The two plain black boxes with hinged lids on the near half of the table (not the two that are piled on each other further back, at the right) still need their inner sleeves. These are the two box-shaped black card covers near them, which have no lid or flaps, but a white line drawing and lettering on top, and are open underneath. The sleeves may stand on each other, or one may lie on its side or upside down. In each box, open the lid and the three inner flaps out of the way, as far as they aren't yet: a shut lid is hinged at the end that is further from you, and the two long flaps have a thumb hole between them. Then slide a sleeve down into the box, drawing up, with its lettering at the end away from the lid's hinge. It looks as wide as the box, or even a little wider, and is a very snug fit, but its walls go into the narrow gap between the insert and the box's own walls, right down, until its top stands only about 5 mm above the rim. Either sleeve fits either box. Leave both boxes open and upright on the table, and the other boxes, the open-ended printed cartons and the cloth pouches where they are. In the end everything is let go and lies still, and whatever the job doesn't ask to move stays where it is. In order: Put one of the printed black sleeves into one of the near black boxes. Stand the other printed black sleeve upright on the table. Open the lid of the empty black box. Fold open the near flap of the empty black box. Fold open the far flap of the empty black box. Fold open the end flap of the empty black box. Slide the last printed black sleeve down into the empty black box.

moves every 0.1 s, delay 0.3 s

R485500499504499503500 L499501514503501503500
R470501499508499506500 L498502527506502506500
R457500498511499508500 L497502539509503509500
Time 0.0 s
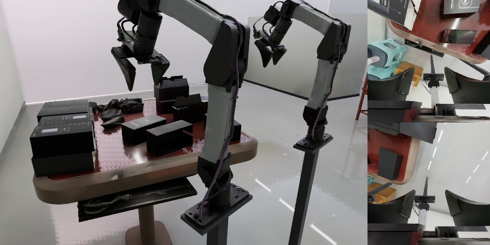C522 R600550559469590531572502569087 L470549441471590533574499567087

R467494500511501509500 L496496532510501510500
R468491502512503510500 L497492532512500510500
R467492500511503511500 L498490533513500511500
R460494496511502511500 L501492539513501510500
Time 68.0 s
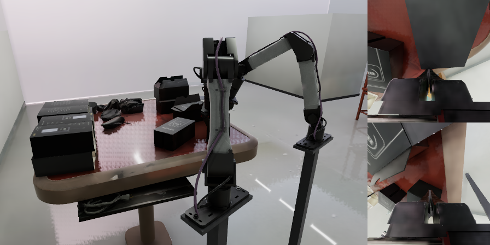C522 R546610545463591520593535512000 L529611497508597523596499471000

R513497472492504500500 L491500514503525496500
R512497472493504500500 L494501513503525495500
R511497475493503501500 L499501510503520495500
R510497476494503501500 L502501510503517495500
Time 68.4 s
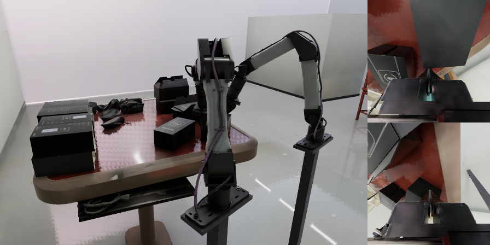C522 R548610543464591519593535506000 L522609500513597523588500452000

R509497477494503501500 L504501509503516495500
R508497477494503501500 L504501509502514495500
R507497478494502501500 L504501510503513494500
R507497478495502501500 L504501511503512494500
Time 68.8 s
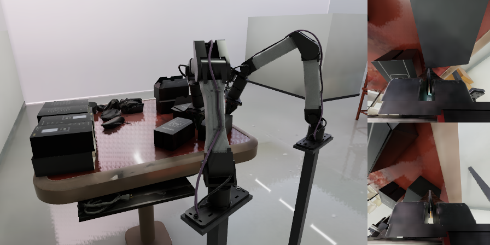C522 R550610540465592519594535502000 L518610501516597520579500438000

R507496478495502502500 L505501511503511494500
R507496480495502502500 L508501510503509494500
R506497483496501501500 L510501507503506494500
R506497485496501501500 L511502505502504494500
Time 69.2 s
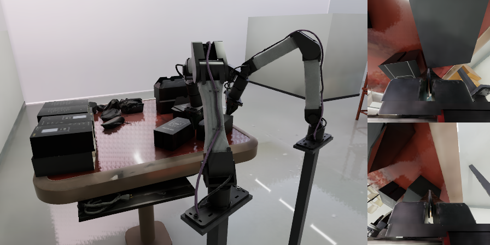C522 R550610538466592518594535500000 L515609502517597518573500431000

R506497486496500501500 L511502504502503494500
R506497486496500501500 L511502504502503494500
R506497486496500501500 L511502505502502494500
R505497486497500501500 L511502504502502494500
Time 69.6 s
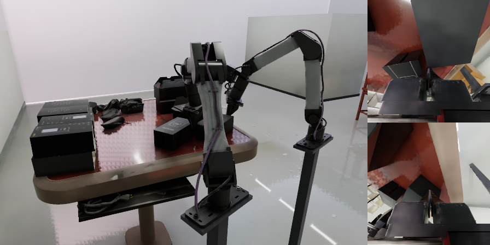C522 R550610538466592518594535499000 L515609502518597518570500429000

R505497486497500501500 L511502505502502494500
R505497487497500501500 L510502504501502494500
R502497490497500501500 L509502504501501495500
R499497495 L508502504501501497500
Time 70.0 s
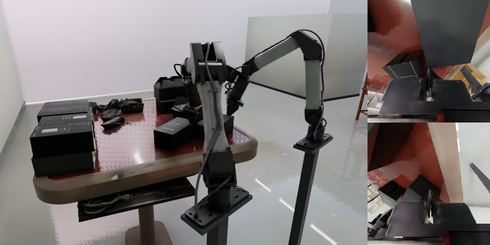C522 R551610537466592518594535498000 L515609502519596518570500429000

R497497497 L507502503
R496497498 L506502503
R496497498 L506502503
R496497499 L506502503
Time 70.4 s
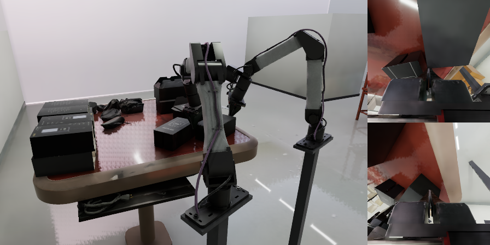C522 R553610535467593516594534497000 L515609503521596519570498429000

R496497499 L506502503
R496498499 L506502503
R495497499 L506502503
R495497500 L505502503
R495498500 L506502503
R496498500 L506502503
R496498500 L505502503
R491497503500500504500 L507500505503501499500
R487496505500500505500 L508498506504502499500
R486496504500500506500 L509498507505502499500
R486496504500499506500 L510498508505502499500
R486496504500499506500 L510494508505502499500
R486496504500499506500 L510491507504502498500
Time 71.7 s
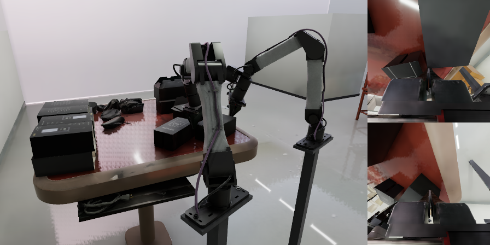C522 R553610534467593515594533497000 L515609503521596519570498429000

R486496504501499506500 L510491507504502498500
R486496504501499506500 L510489507504502498500
R486496504501499505500 L510487507504502499500
R486496504501499505500 L510485507504502498500
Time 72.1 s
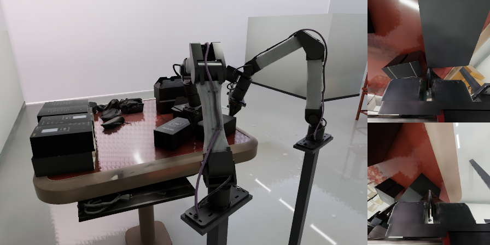C522 R553610534467593515594534497000 L515609503521596519570498429000

R487496503501499505500 L510483507505502498500
R487497503501499505500 L510482508505502499500
R488497503501499504500 L510480508505502499500
R489497503501499504500 L510481508505502499500
